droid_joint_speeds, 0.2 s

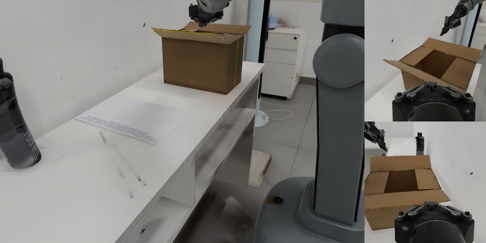R joints 8 31 -70 76 61 11 -55, 529 -173 438, 17 87 -46, 98 -18 3, 0. L joints 110 -11 -47 -124 -55 14 22, 396 154 466, 48 -71 -51, -84 -54 -2, 0. Camera -9 1011 642, 43 -77 -47, -88 -48 -2

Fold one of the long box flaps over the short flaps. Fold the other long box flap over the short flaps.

[-0.45, 0.16, 0.17, -0.34, 0.08, 0.43, -0.07, 1.00, -0.58, 0.66, 1.28, 0.36, -0.29, -1.01, -0.23, 1.00]
